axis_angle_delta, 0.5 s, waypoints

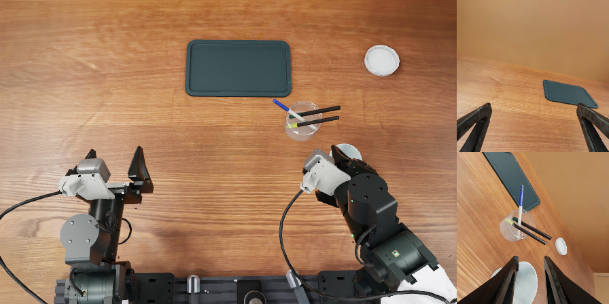R 250 -170 148, 88 15 -46, 45 -56 69, 25. L 242 243 190, 99 -5 -9, -3 -97 22, 93. Camera 8 36 881, 32 0 -95, -1 -100 0

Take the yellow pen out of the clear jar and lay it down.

right position: 2.6 0.8 -0.2; rotation: -1.00 0.04 0.07 42.5; gripper: 2.4
